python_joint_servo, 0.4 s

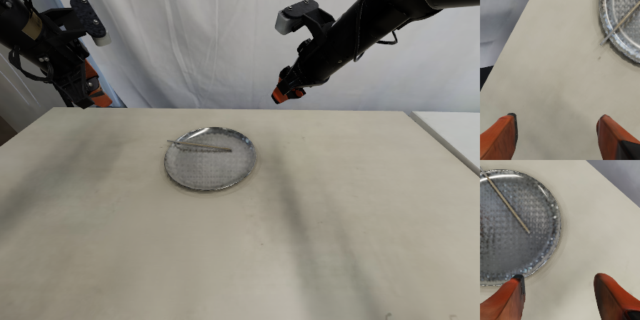R joints 13 106 -89 23 46 -42, 448 -103 218, 48 40 -78, 72 -69 9, 54. L joints -3 95 -81 1 47 55, 436 277 222, 56 0 -83, -70 -53 -48, 56. Camera 67 -8 392, 71 0 -71, 1 -100 1
right.servo_j([0.220, 1.844, -1.553, 0.393, 0.795, -0.737])
right.gripper.move(0.054)
left.servo_j([-0.054, 1.665, -1.420, 0.011, 0.824, 0.963])
left.gripper.move(0.056)

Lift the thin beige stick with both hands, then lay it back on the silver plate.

right.servo_j([0.245, 2.077, -1.761, 0.509, 0.868, -0.959])
right.gripper.move(0.053)
left.servo_j([-0.052, 1.889, -1.604, -0.116, 0.914, 1.218])
left.gripper.move(0.050)
